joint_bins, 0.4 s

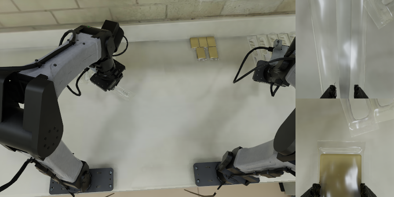R joints -32 91 51 -20 -7 -11, 324 -409 72, 47 -16 -87, -33 -94 -1, 34. L joints -19 103 74 -61 -1 -72, 306 128 80, 1 2 -100, 79 -62 -1, 17. Camera -12 7 702, 39 0 -92, -5 -100 -2

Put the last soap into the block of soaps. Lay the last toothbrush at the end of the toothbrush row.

165 131 131 129 138 146 0 153 137 141 127 129 185 0
